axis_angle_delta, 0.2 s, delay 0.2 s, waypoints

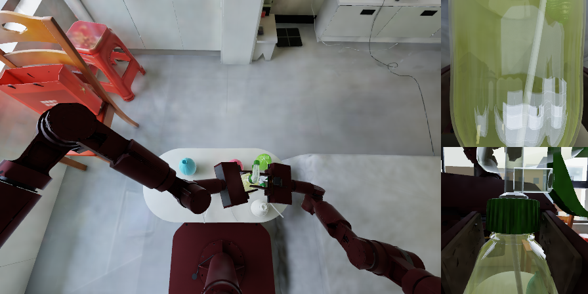R 380 -116 346, 8 93 34, 100 -10 2, 37. L 381 -110 306, 18 -76 -62, 97 23 0, 63. Base. Head 0 70. Camera 271 1 977, 34 0 -94, 0 -100 0

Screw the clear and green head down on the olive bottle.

right position: 0.0 -5.0 1.0; rotation: 0.74 0.67 0.08 0.6; gripper: 3.6
left position: 0.0 -0.1 0.1; rotation: -0.21 0.97 -0.11 0.4; gripper: 2.3
base: 0.0 0.0 0.0
head: 0.0 -0.2
